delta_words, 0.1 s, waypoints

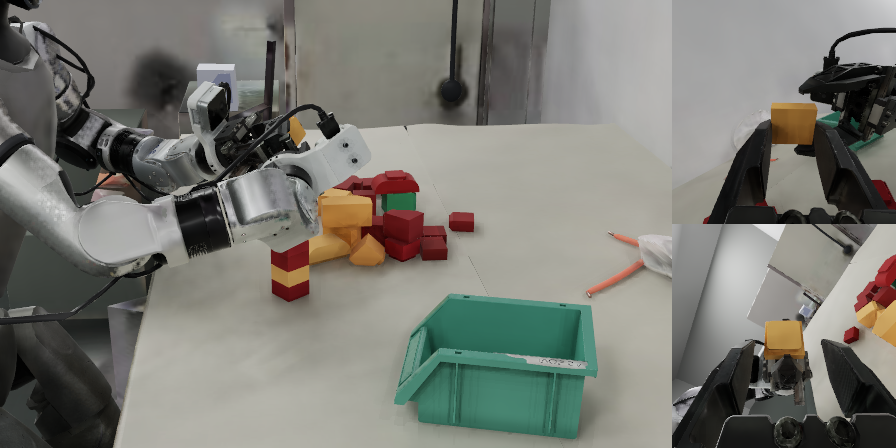R -54 343 1042, -2 -12 99, 48 87 11, 52. L -58 341 1062, 75 -37 -54, -42 35 -83, 30. Camera 516, 0 39 92, 100 0 0

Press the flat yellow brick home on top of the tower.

R up 5 away 11 tipaway 1 cw 1 L right 1 up 1 away 1 tipleft 1 close 30
